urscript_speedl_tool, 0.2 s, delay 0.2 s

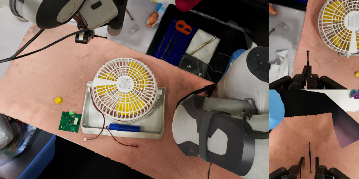R 221 840 226, 0 100 0, 31 0 -95, 26. L -79 773 425, 0 100 2, -16 2 -99, 4. Camera 867, 4 94 34, 100 -4 0

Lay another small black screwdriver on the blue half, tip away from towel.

speedl(in_tool([-0.002, -0.001, -0.001, 0.00, 0.00, 0.00]), a=5) # right
rq_move(181) # right
speedl(in_tool([0.082, -0.056, -0.001, 0.01, 0.03, 0.70]), a=5) # left
rq_move(254) # left
